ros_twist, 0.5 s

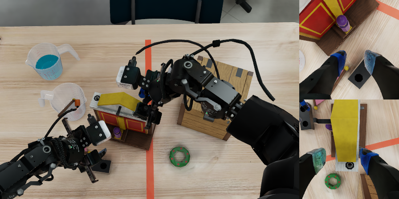R 315 27 165, 8 48 -87, 97 -24 -4, 47. L 237 124 88, 37 -46 -81, -86 -49 -12, 26. Camera 1 2 865, 43 0 -90, 0 -100 0

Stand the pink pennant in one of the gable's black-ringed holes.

right_twist: {linear: {x: -0.003, y: -0.009, z: 0.017}, angular: {x: 0.00, y: -0.01, z: 0.00}}
right_gripper: {position: 0.048}
left_twist: {linear: {x: -0.056, y: 0.037, z: 0.007}, angular: {x: 0.62, y: 0.12, z: -0.24}}
left_gripper: {position: 0.026}
